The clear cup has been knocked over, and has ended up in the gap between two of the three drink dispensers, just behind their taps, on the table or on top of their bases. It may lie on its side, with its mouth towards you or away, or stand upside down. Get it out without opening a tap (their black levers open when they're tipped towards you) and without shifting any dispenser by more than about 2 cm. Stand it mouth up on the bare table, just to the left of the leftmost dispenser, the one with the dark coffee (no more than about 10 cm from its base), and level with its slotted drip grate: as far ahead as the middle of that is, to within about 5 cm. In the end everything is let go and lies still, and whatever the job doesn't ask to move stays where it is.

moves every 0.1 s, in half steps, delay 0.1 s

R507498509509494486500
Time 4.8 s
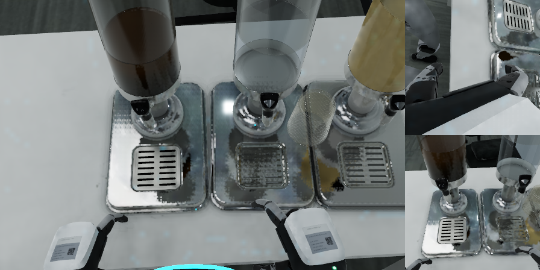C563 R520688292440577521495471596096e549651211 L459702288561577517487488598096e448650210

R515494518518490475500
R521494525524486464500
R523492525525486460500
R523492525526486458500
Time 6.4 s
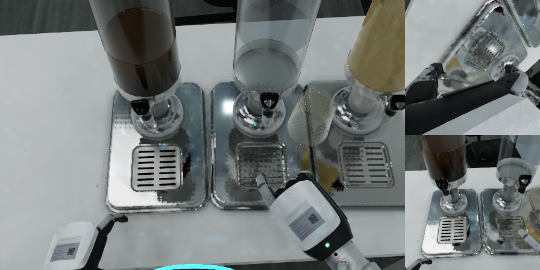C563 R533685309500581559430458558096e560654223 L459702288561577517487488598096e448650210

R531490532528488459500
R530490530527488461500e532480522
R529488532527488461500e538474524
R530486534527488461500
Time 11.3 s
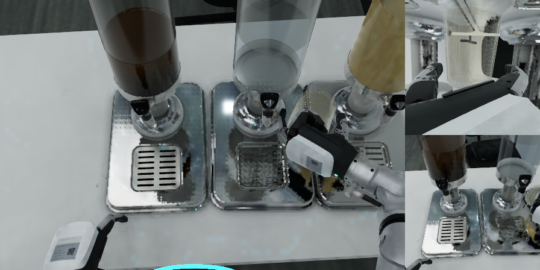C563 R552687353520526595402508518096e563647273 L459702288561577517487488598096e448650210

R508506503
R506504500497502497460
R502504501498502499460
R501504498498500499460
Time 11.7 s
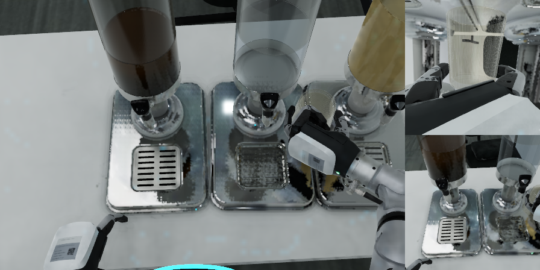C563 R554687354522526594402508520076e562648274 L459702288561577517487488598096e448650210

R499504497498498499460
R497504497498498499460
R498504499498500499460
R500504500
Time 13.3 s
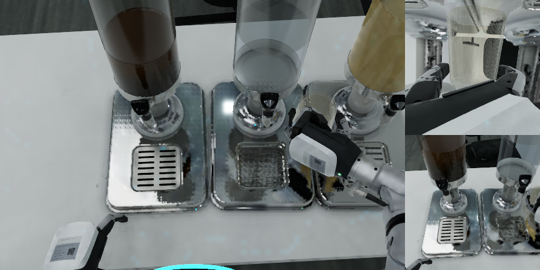C563 R554687352522528593402510520076e566644271 L459702288561577517487488598096e448650210

R499458468493504514490
R499458449484508522490
R497458439481510529490
R492458433477512534490
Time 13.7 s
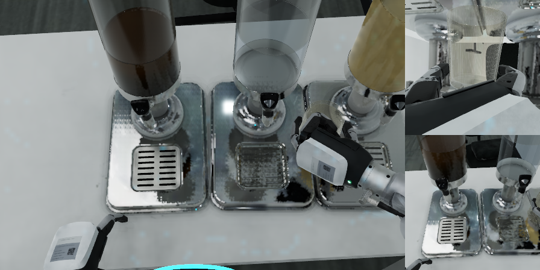C563 R557682342524541588403505524076e574633263 L459702288561577517487488598096e448650210

R483460436476512538490
R471458445474512537490 L501494504502498490500
R463456450474512535490 L500488511501498479500
R451460454474512535490 L499484515502496471500
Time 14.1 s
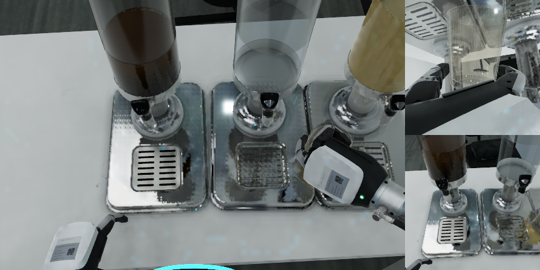C563 R554679329520562576406492532076e578622255 L460702289564575518486489598096e447650210

R444466454474512535490 L498480516503496469500
R438468459473512535490 L499482515501496468500
R435470462473512533490 L498482516500496470500
R431470462471512532490 L496480516502496471500
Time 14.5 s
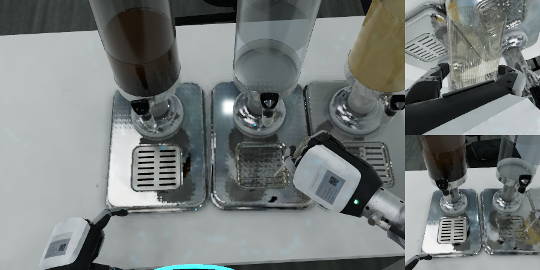C563 R545675320513578561411482543076e577614251 L461699291576562519482491598096e444652213

R429470461473512533490 L496480516503494469500
R429470461473512533490 L496480516503496469500
R429472461471512534490 L498480516503496469500
R430474464471510534490 L498480516503496469500
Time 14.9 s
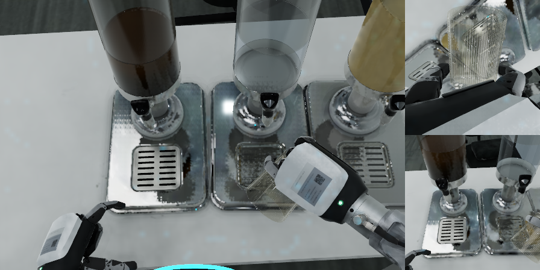C563 R535672314504588547419475553076e576610249 L461696294584549522479493597096e442653215

R432476465471510532490 L498480516503496469500
R434482472471510532490 L496480516503496469500
R435486479469512531490 L496480516503496469500
R436492488469512531490 L496480516503496469500
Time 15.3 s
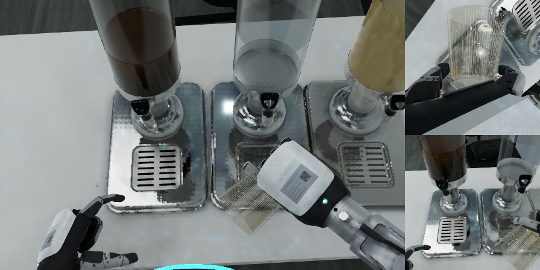C563 R524669308489595529428472564076e576609248 L462693297591533525475496597096e441655218

R439496493469512531490 L498480516502496471500
R442498500471512532490 L496480516502496471500
R447500506472512530490 L496480516503496469500
R448502513472512530490 L496480518503496469500
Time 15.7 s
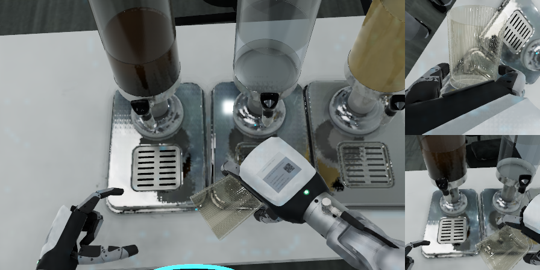C563 R512670306472595511439473574076e577614253 L462690299595516527473500596096e441657221

R451506518473512528490 L498480516503496469500
R454508526473514528490 L498478516503496469500
R454508528473514528490e490566535 L498478516503496469500
R453506530473514528490e486566533 L496478518505496470500
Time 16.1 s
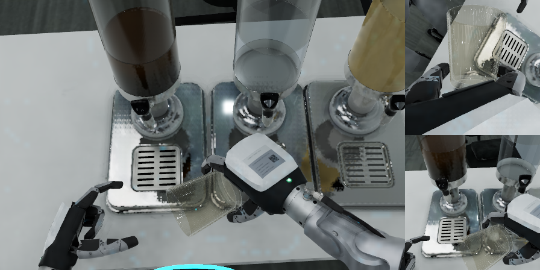C563 R502673307453588492450481585076e576626261 L463686302596496529471505596096e442659224

R454502532476514530490 L496478518505496470500
R455500535477516528490 L496480518503496469500
R454504532475516527490 L498480516502496471500
R470496523487510519490 L498486512500498481500
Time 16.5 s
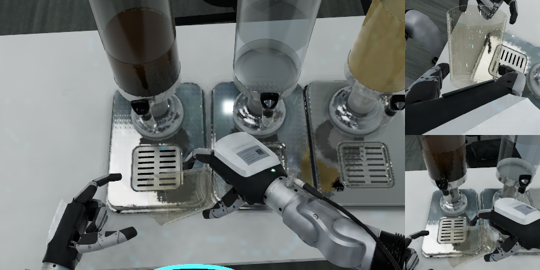C563 R493676311437575480460491591076e573636266 L463682305593479532470509595096e443661227

R475494523489508517490 L498488510502498482500
R475492523489508517490 L498488512502498482500
R467492522488508521490 L498488512502498482500
R479488516495506513490 L499490508502500490500
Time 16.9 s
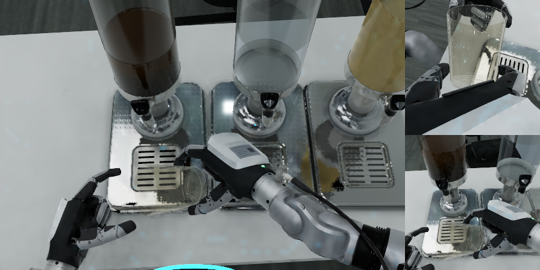C563 R488678313429566475466498594076e569641269 L463680307589469533469511594096e444663228

R484486515498504512490 L500492506502500490500
R482484515498504512490 L502492507502500490500
R479484516497504514490 L501490509502500490500
R480484514498504512490 L501492509501500492500
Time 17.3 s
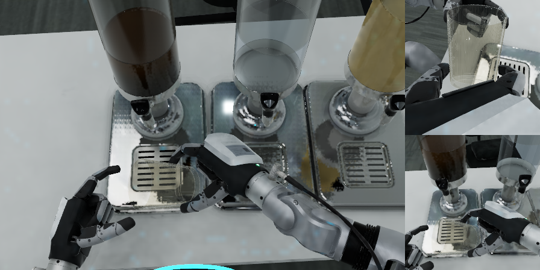C563 R486679314425561474469503595076e567644270 L463679308587464534469513594096e445663229

R480484514500504513490 L502492507503500491500
R478482513500504513490 L502490507503500491500
R484482514500502511490 L500492506503500492500
R490478511504502508490 L501494504
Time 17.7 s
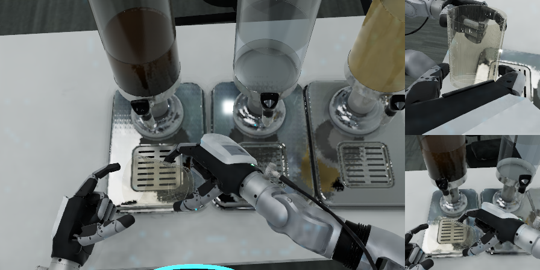C563 R483680315422556473471506595076e565646271 L463679309585460534469514594096e446664229

R495478509506500506490 L503496503
R492476505507500505490 L503496503
R492476505509498505490 L503496503
R494476506507498505490 L501496503
